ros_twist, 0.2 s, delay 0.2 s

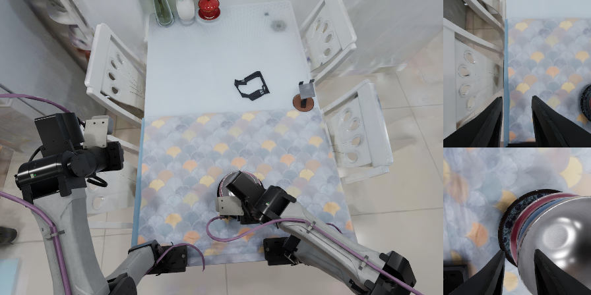R 136 -61 128, 8 24 -97, 100 0 8, 30. L 282 279 317, 47 1 -88, 1 -100 -1, 29. Camera 55 -5 885, 36 -1 -93, -7 -100 -2

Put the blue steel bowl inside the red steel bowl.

right_twist: {linear: {x: 0.058, y: -0.094, z: 0.108}, angular: {x: 0.13, y: -0.06, z: -0.75}}
right_gripper: {position: 0.030}
left_twist: {linear: {x: 0.000, y: 0.000, z: 0.000}, angular: {x: 0.00, y: 0.00, z: 0.00}}
left_gripper: {position: 0.030}
